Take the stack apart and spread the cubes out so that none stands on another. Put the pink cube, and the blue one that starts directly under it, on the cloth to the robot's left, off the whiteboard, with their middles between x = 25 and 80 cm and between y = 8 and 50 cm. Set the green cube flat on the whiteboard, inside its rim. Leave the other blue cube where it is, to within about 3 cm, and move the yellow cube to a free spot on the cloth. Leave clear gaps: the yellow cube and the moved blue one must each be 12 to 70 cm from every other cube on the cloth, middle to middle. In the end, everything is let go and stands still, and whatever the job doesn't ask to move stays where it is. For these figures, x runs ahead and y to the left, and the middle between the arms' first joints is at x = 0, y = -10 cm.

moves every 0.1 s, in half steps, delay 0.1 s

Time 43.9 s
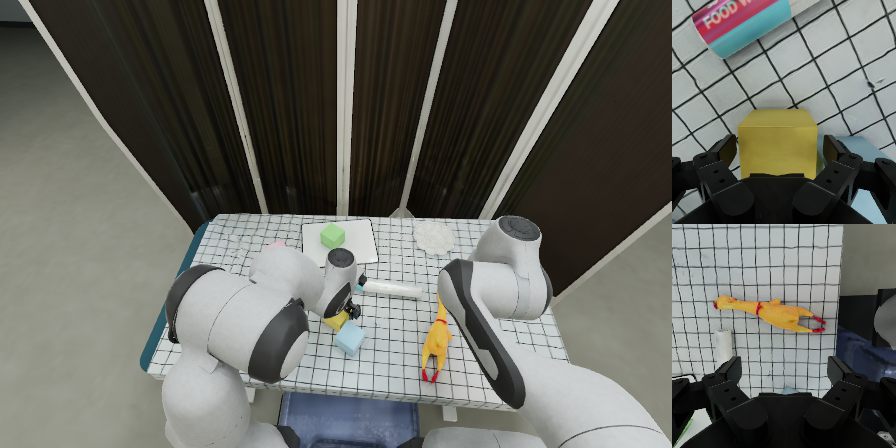C551 R584695339499600501489501401085e573613220 L507760364500600501580500440085e468612297

L503530510
L503526510
L503522512498500500460
L503520512498500500460
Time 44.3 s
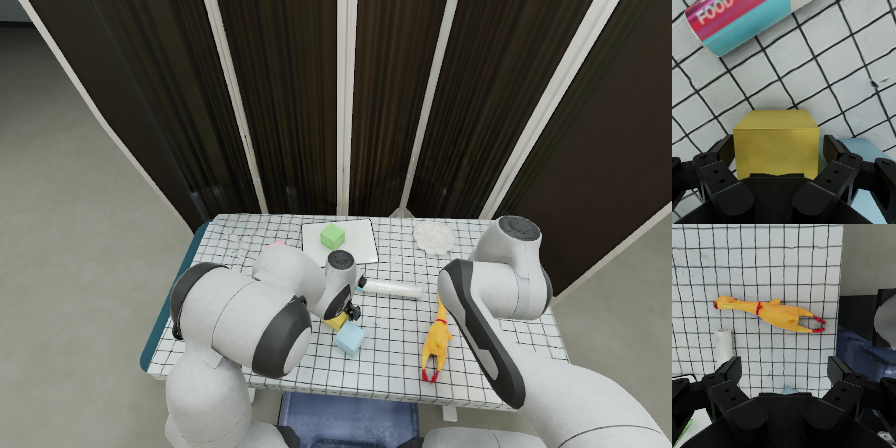C551 R584695339499600501489501401085e573613220 L507761364500600501580500440085e469613299

L503518512498500500460
L503518512498500500462
L503518512498500500466
L503518512498500500466
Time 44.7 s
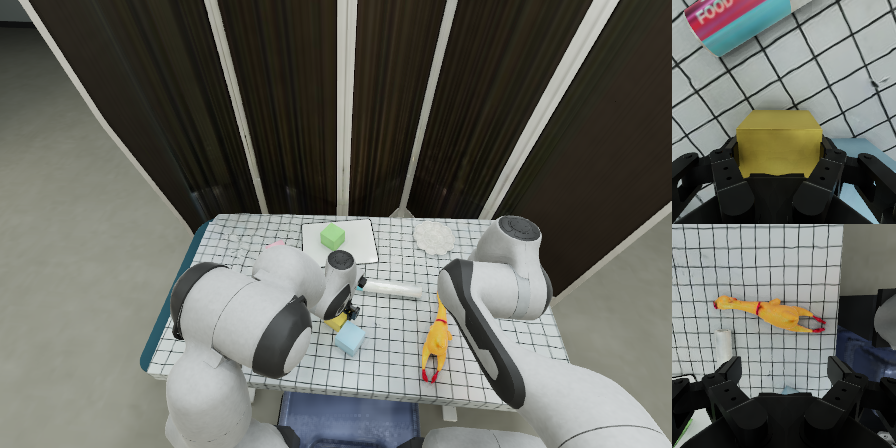C551 R584695339499600501489501401085e573613220 L507762364500600501580500440066e469613298

L503518512498500500467
L503518512
L503518512
L503518512
L503518512
L503518510
L492488502
L480458497
L460430506
L439402513
L406402543
L383414564
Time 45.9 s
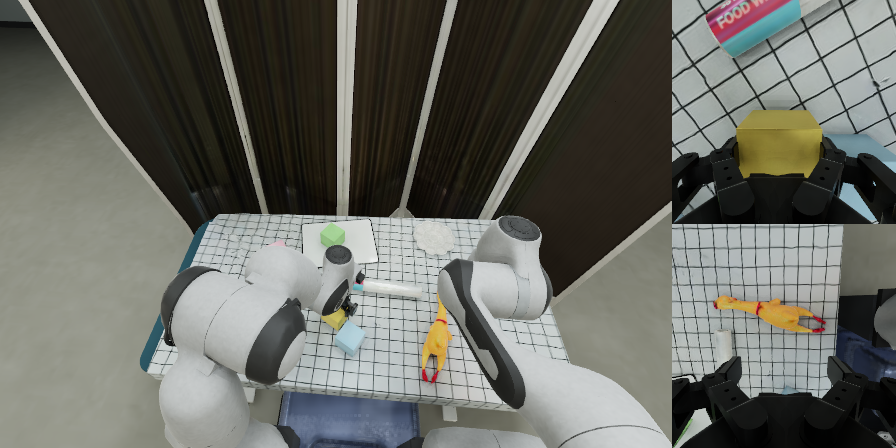C551 R584695339499600501489501401085e573613220 L504756366500600501581501441066e466611296

L374448579
L376482583
L403518569494502498490
L431542556494502498490
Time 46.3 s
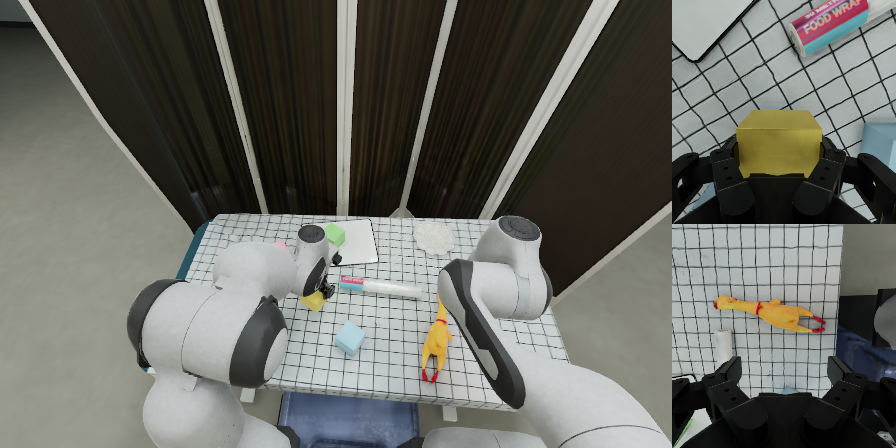C551 R584695339499600501489501401085e573613220 L485748378499600503581503441066e460609293

L464560538494502496490
L485566527494504496490
L499562518496502496490
L503552514496502496490
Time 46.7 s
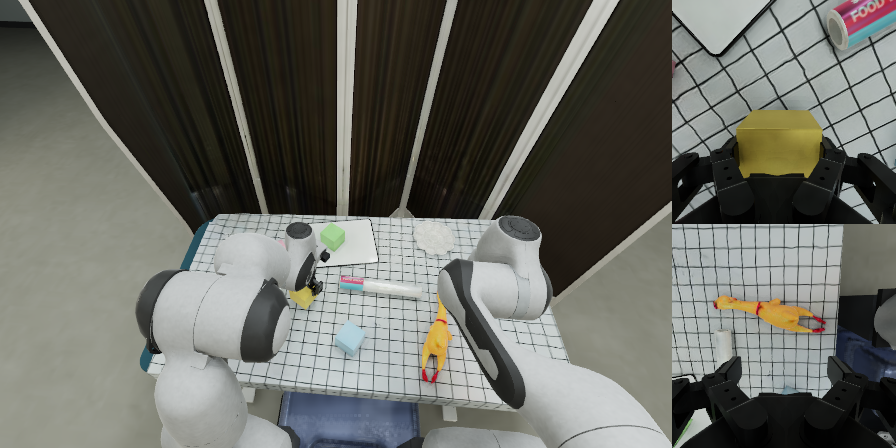C551 R584695339499600501489501401085e573613220 L478754383498600501580503441066e460612300

L505538512498502494490
L505528512498502494490
L505520512500502494490
L505516510
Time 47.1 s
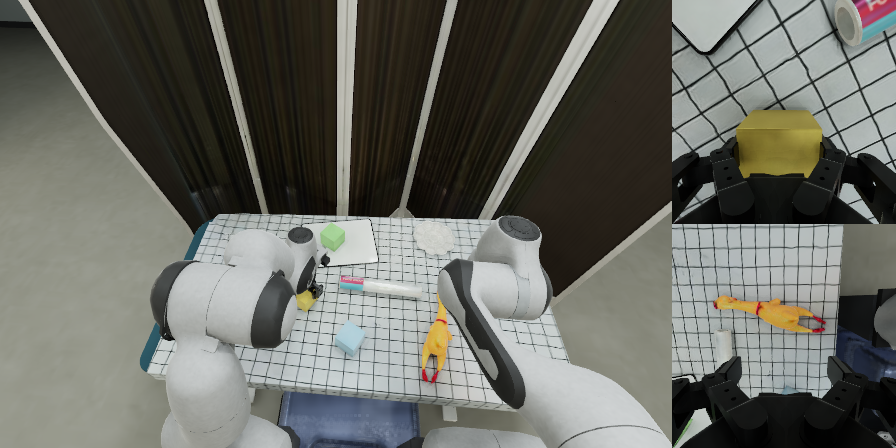C551 R584695339499600501489501401085e573613220 L477761383497600500580502440066e462614305

L505510510
L504508508498500494490
L504506508498500494490
L504506508
L504506508
L504506508
L504506508
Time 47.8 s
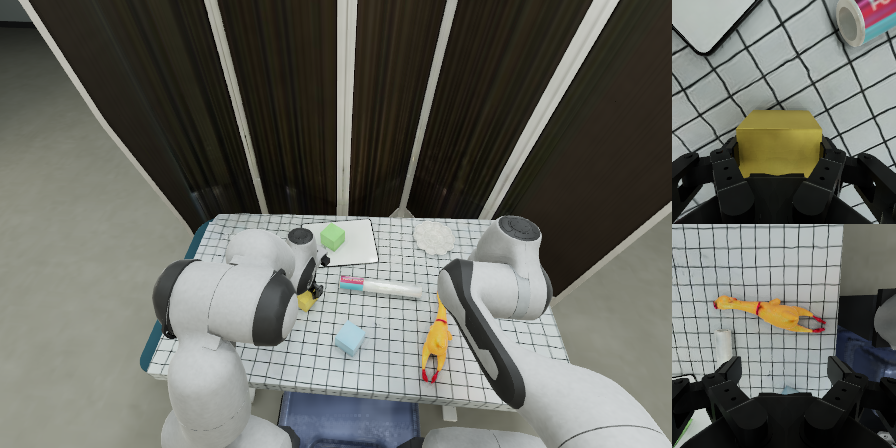C551 R584695339499600501489501401085e573613220 L478761383498600501580502440066e462615306

L502506508
L502506504
L500506502
L500506500
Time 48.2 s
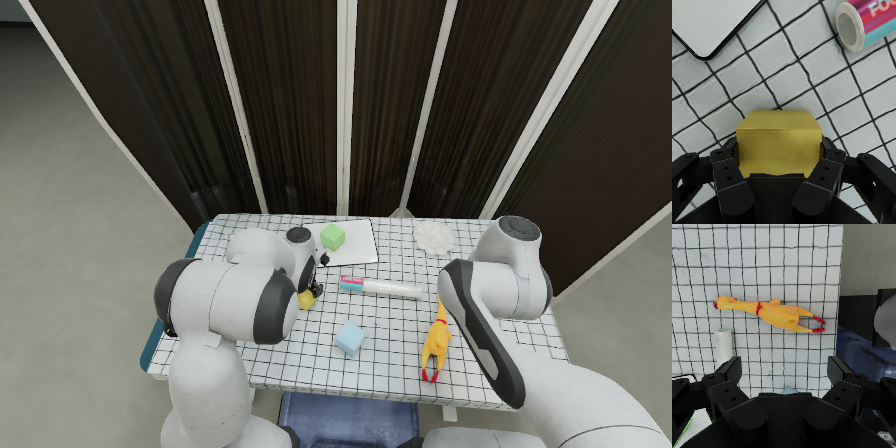C551 R584695339499600501489501401085e573613220 L478762384500600500580501440066e462615306

L500506500
L500506500
L500506500
L500504498498500500519
L500502498498500500519
L500500498498500500519
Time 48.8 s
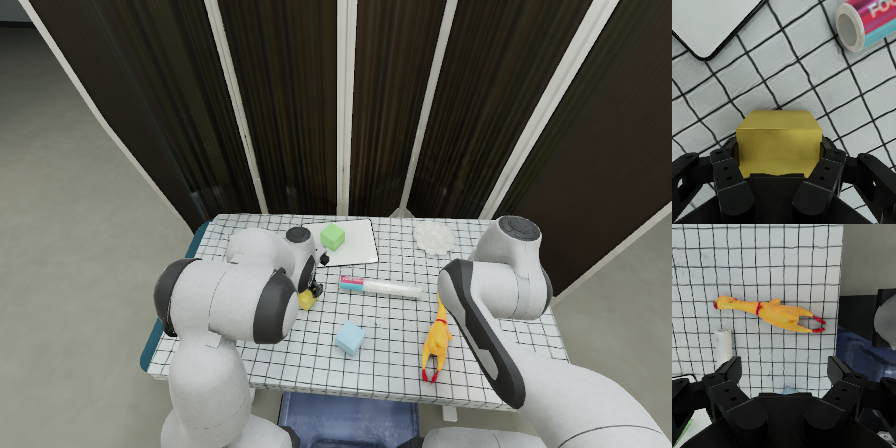C551 R584695339499600501489501401085e573613220 L478762384500600500580500440068e462615307

L500498498498500500515
L500478498
L500456498
L500416498
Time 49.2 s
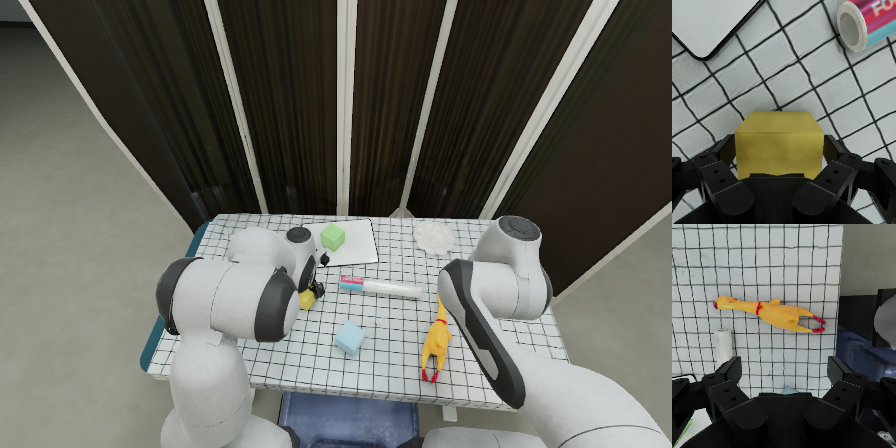C551 R584695339499600501489501401085e573613220 L478762385500600500580500440085e462616307

L500382494
L497350490
L495330484
L491342480
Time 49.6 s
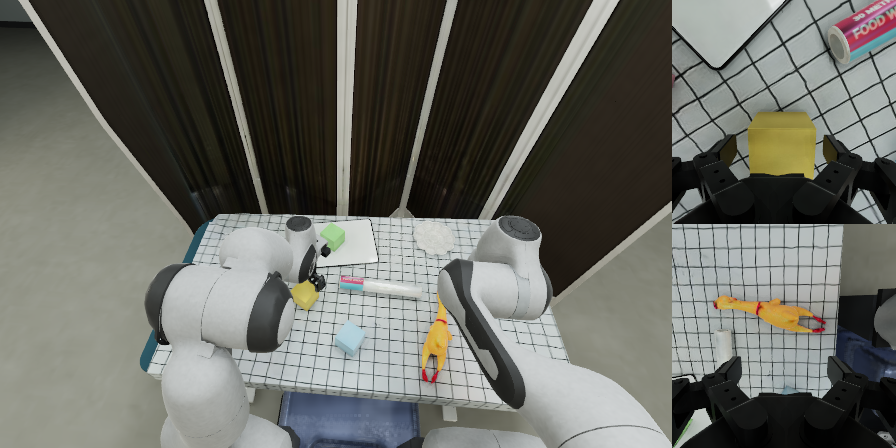C551 R584695339499600501489501401085e573613220 L479751387501600499580499440085e460613301

L489362477
L487392477
L485416477
L483446479
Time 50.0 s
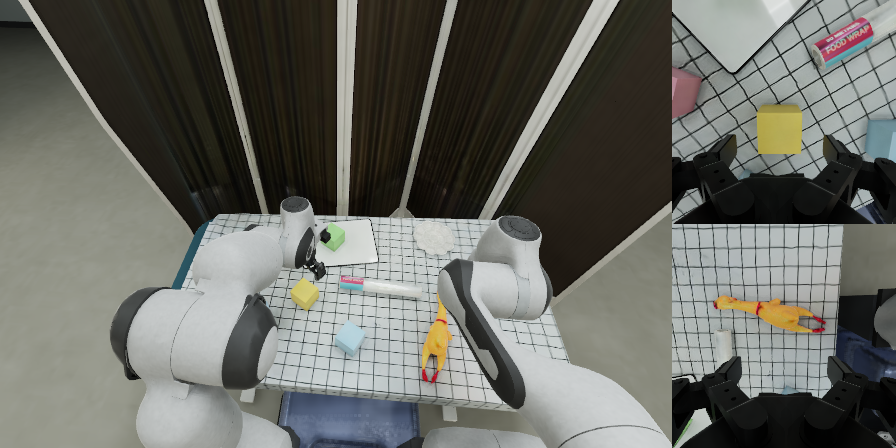C551 R584695339499600501489501401085e573613220 L480733387502600500580498440085e457607289

L483466481
L483478481
L483482483500500506500
L483482483500500506500
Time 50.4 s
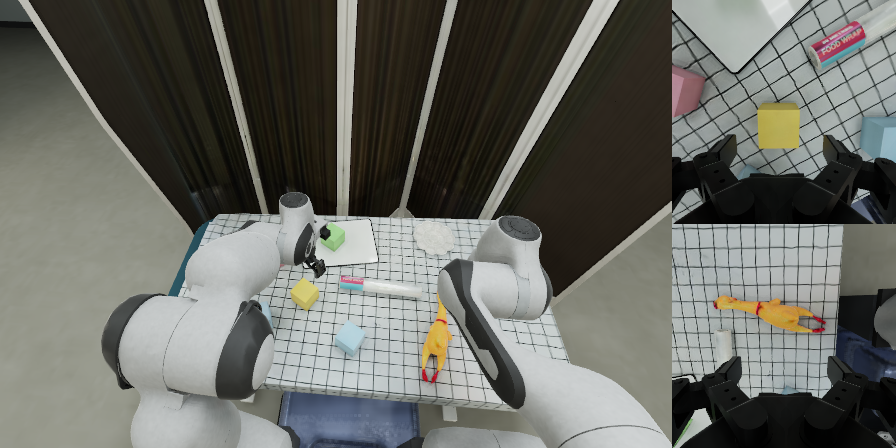C551 R584695339499600501489501401085e573613220 L480729386502600499580498440085e456607287

L483482483500498506500
L483482483500498506500
L483482483500500506500
L483482483500500506500
L483482483500498506500
L483482483500498506500
L483482483500500506500
L483482483500500506500
L483482483500498506500
L483482483500498506500
L483482483500500506500
L483482483500500506500
L483482483500498506500
L483482483500498506500
L483482483500498506500
L483482483500500506500
L483482483500500506500
L483482485500500506500
L483482485502498506500
L483484485502498506500
L483484485502500506500
L483484485502500506500
L483484485502500506500
L483484485
L483484485
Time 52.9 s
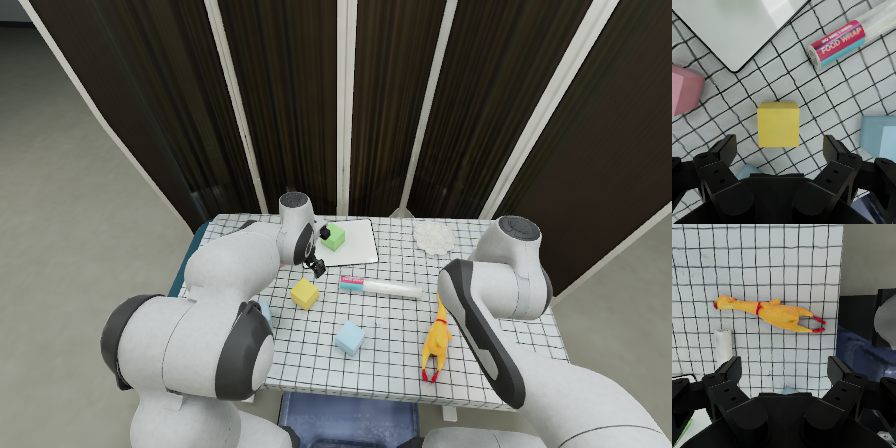C551 R584695339499600501489501401085e573613220 L480729386502600499580498439085e456607286

L487486485
L491490484
L497496488
L502500492
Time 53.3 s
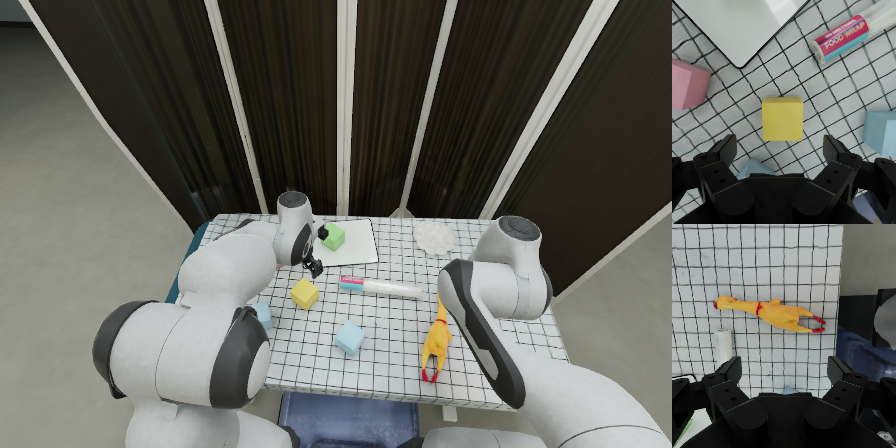C551 R584695339499600501489501401085e573613220 L478727385500600500579500439085e455606284

L502504496
L502504498
L502504498
L502504498
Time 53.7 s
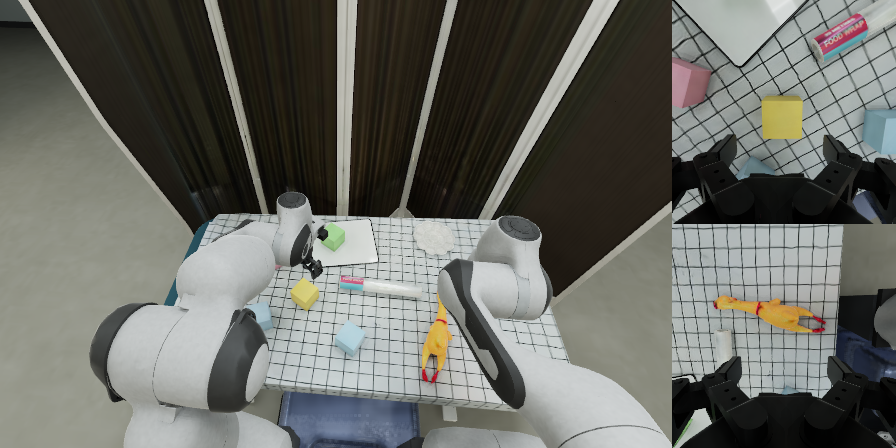C551 R584695339499600501489501401085e573613220 L478727384500600500579500439085e455606283

done
